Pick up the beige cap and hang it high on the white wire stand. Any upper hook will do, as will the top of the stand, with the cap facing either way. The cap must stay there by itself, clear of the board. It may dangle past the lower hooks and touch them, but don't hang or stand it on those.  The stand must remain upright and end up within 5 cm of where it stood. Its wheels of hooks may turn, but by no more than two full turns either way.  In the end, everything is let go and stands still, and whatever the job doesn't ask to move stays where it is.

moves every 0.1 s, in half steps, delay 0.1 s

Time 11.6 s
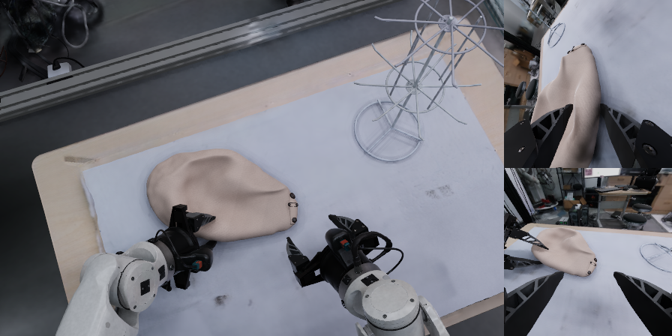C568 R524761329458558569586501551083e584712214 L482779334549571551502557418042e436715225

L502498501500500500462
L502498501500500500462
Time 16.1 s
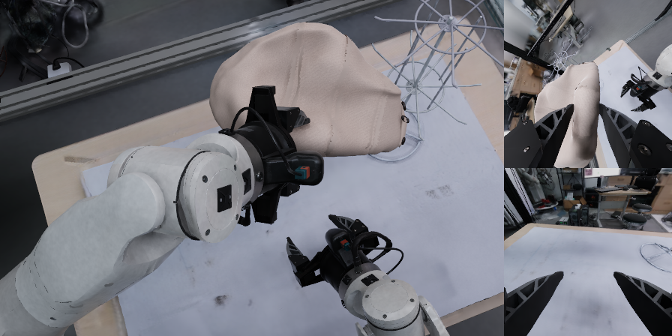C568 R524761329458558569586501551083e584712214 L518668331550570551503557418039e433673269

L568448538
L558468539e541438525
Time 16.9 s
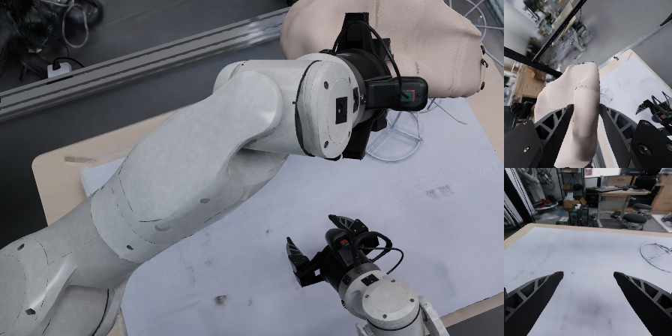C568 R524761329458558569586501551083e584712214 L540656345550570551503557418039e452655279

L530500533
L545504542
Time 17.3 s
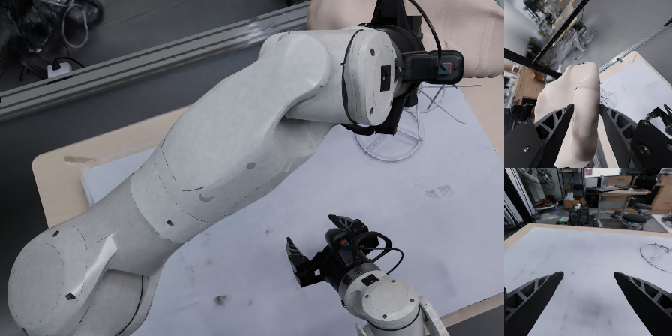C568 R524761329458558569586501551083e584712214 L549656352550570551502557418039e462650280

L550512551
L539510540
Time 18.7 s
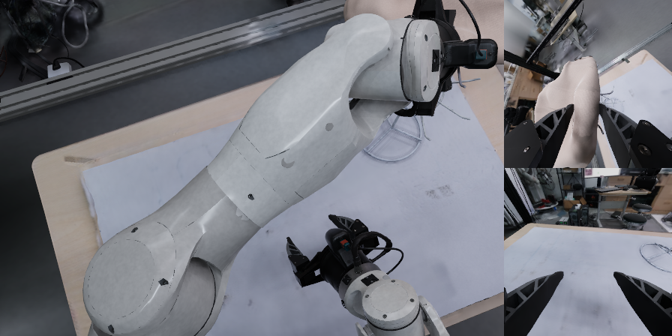C568 R524761329458558569586501551083e584712214 L563672365550570550503557418039e478651280

L500514500
L501512498
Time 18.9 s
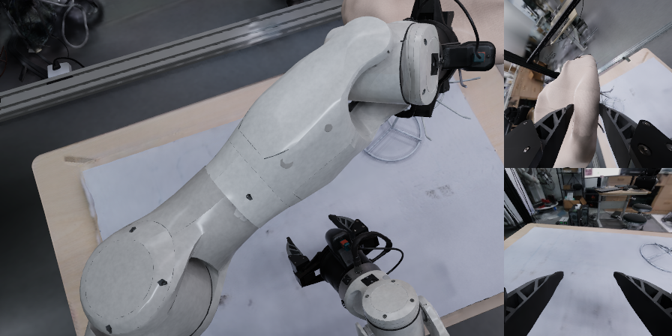C568 R524761329458558569586501551083e584712214 L563674365550570551503557418039e477651280

L501506498
hold
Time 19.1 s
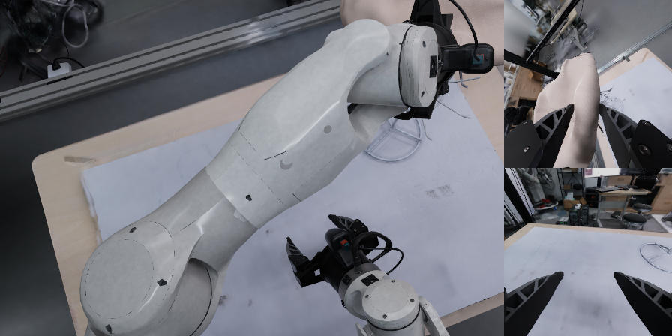C568 R524761329458558569586501551083e584712214 L563675365550570551503557418039e477651280

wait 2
L503502502502500501536
L504504505502500501536
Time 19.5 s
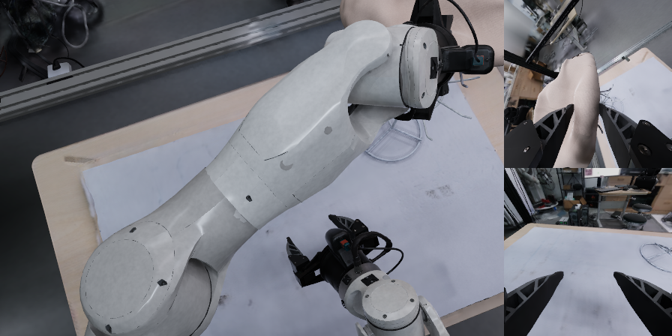C568 R524761329458558569586501551083e584712214 L563675365550570551503558418041e477651280

L505488491502500501531
L502472480501500503512
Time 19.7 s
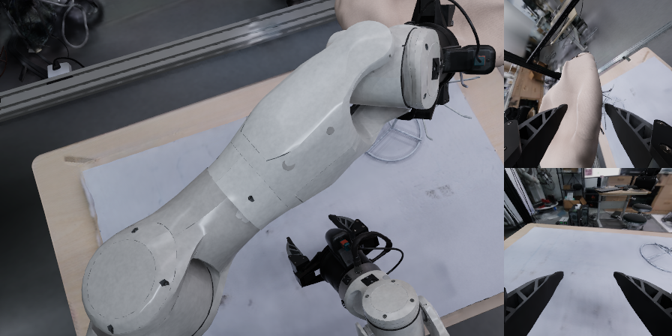C568 R524761329458558569586501551083e584712214 L563675365550570552503558419067e477651280

L502444464
L503426454
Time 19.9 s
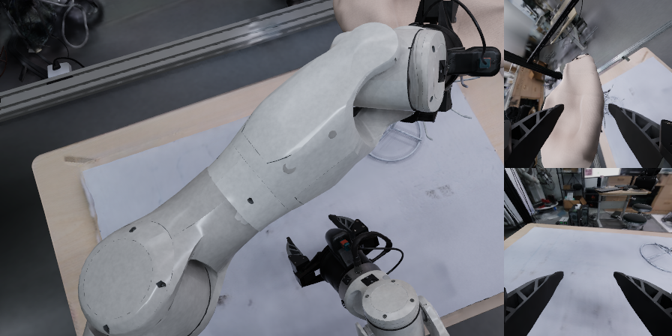C568 R524761329458558569586501551083e584712214 L563671363549571552502558419073e476650280

L504418447
L505420446e480446495
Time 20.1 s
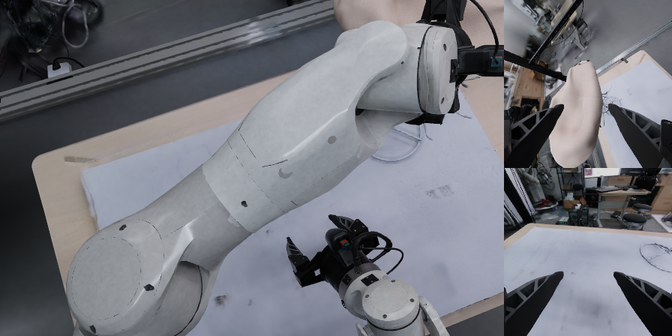C568 R524761329458558569586501551083e584712214 L563664358548571552503558419073e474646280

L504434456e482450495
L500448470
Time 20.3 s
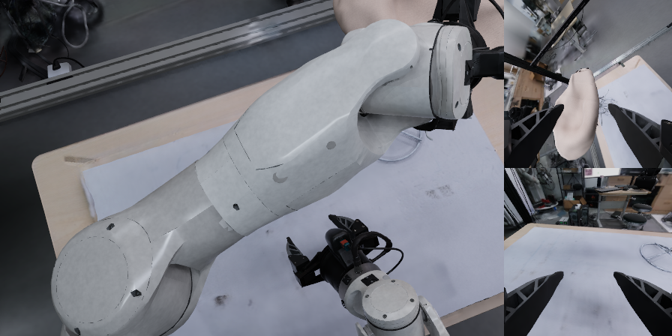C568 R524761329458558569586501551083e584712214 L564656353549570551503558418073e472641279

L501476482
L501488494
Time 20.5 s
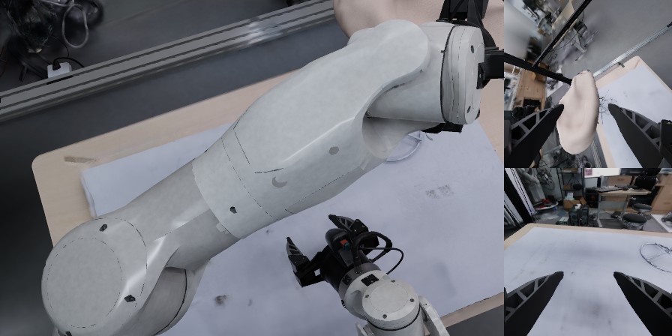C568 R524761329458558569586501551083e584712214 L564652350549570552502558419073e472638279

hold
hold
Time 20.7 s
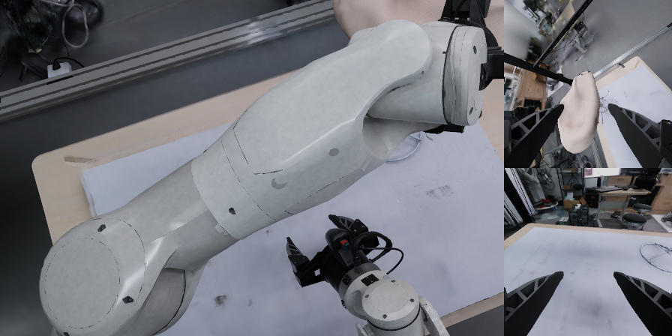C568 R524761329458558569586501551083e584712214 L564652350549570552502559419073e471638279

hold
hold
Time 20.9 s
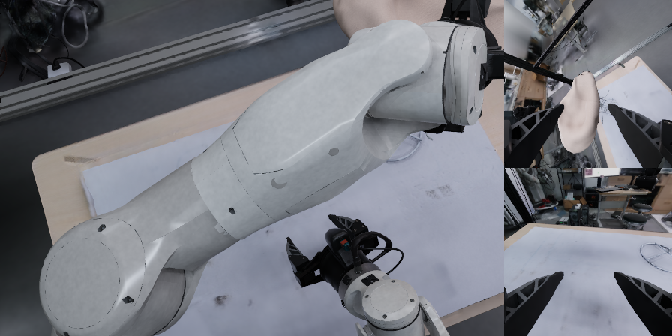C568 R524761329458558569586501551083e584712214 L564652350549570552502559419073e471638279

hold
hold
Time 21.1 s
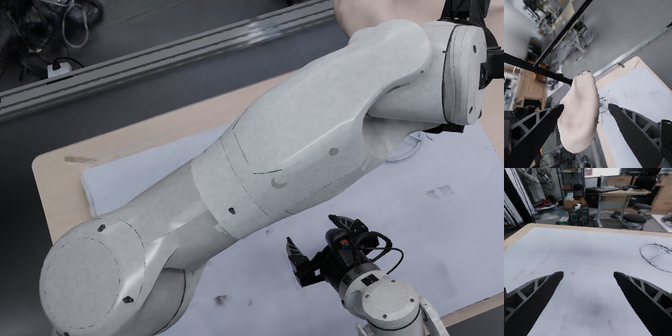C568 R524761329458558569586501551083e584712214 L564652350549570552502558419073e471638279

hold
hold
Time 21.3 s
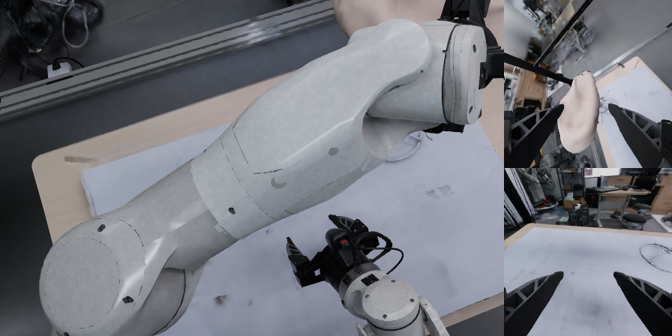C568 R524761329458558569586501551083e584712214 L564652350549570552502558419073e471637279

hold
hold
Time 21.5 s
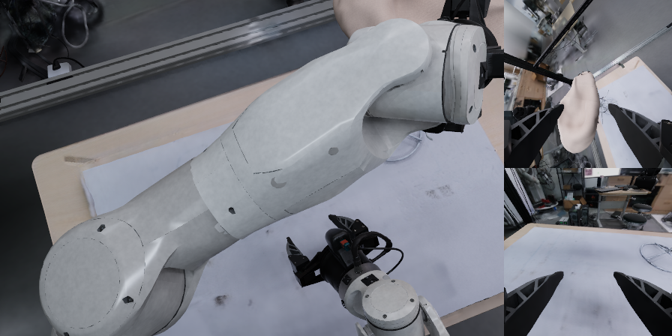C568 R524761329458558569586501551083e584712214 L564651350549570552502558419073e471637279

hold
hold
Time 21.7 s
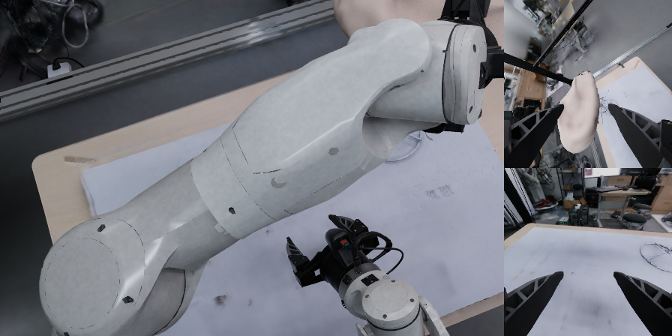C568 R524761329458558569586501551083e584712214 L564651350549570552502558419073e471637279

done
